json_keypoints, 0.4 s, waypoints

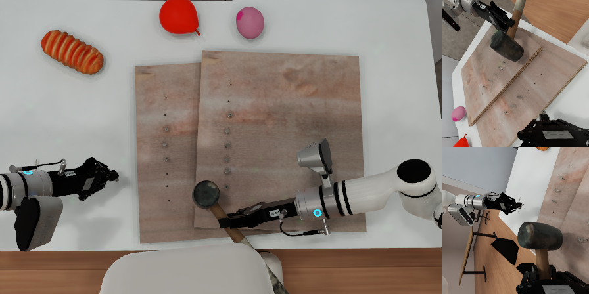R 179 -49 103, -15 88 -45, 32 -39 -86, 24. L 269 172 78, 23 -67 -71, -64 44 -62, 1. Camera 144 -11 881, 22 -3 -98, -2 -100 3
{"right": {"points": [196.4, -155.1, 157.7, 171.5, -40.9, 122.5, 185.6, -58.1, 84.4]}, "left": {"points": [242.5, 252.6, 163.0, 262.6, 177.0, 71.4, 276.3, 167.5, 84.7]}}

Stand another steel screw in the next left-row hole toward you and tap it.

{"right": {"points": [196.5, -155.0, 157.8, 175.6, -45.6, 112.2, 182.0, -53.4, 94.9]}, "left": {"points": [243.2, 208.7, 124.2, 254.9, 110.7, 55.2, 274.5, 112.7, 58.6]}}
